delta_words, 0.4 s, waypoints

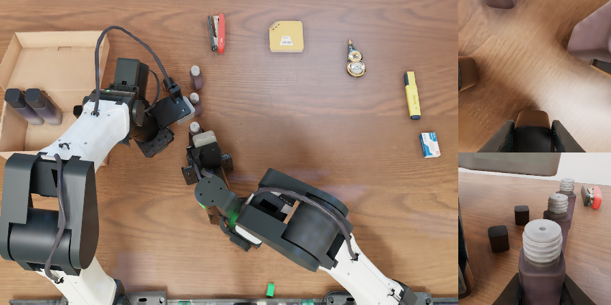R -71 844 329, -31 15 94, 95 -2 31, 24. L -144 853 332, 25 95 17, 57 -1 -82, 26. Camera 886, 0 95 33, 100 0 0

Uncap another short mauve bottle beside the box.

R right 1 down 12 tipaway 0 close 24 L left 2 down 11 near 2 tipaway 0 close 26
